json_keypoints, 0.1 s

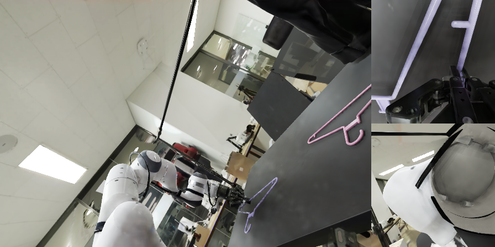R 533 336 30, -1 -41 -91, 100 1 -1, 7. Camera -58 -566 339, 68 71 18, 46 -22 -86
{"arm": {"points": [534.1, 384.9, 139.6, 519.8, 335.9, 30.2, 546.7, 336.2, 29.8]}}

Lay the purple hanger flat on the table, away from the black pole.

{"arm": {"points": [542.9, 387.0, 132.0, 532.9, 338.5, 22.2, 552.9, 338.6, 22.2]}}
